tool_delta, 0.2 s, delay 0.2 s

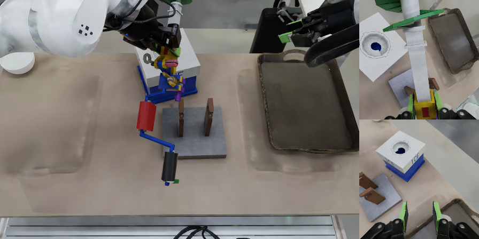R 278 530 564, -58 70 41, 57 0 82, 42. L -16 527 497, 49 85 21, 85 -41 -32, 31. Camera 858, 1 86 51, 100 -2 0

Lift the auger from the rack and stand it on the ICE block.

R500500500 L546501474475511447469
